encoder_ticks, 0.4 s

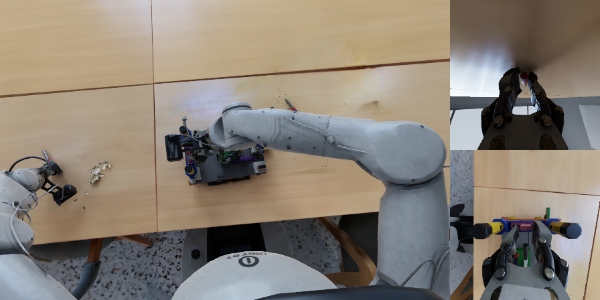R joints 16 -80 -29 -83 0 -22 25, 395 132 186, -3 62 -78, 100 7 1, 28. L joints -1 -40 81 -46 106 11 15, 409 681 15, 34 21 -92, -53 85 -1, 14. Camera 238 32 909, 20 -2 -98, -9 -100 0
2233,1132,1714,1103,2047,1801,2335,28,2038,1592,2968,1528,3251,2176,2217,14

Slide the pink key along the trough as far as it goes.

2230,1127,1714,1121,2048,1789,2335,27,2038,1592,2968,1528,3251,2176,2217,0
